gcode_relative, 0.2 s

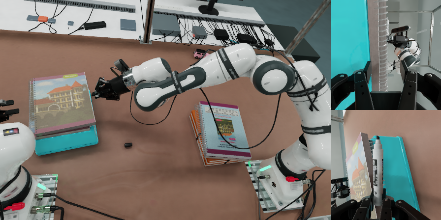R 366 287 144, 13 77 -62, -11 -61 -78, 16. L 302 589 141, 22 -98 1, 0 1 100, 52. Camera -251 201 865, 58 -23 -78, -14 -97 18

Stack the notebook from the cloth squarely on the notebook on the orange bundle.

T1 G91 G1 X0.0 Y0.0 Z0.0 A0.0 B0.0 C0.0 S0.0
T2 G91 G1 X-0.2 Y0.3 Z0.1 A0.0 B0.0 C0.0 S51.6
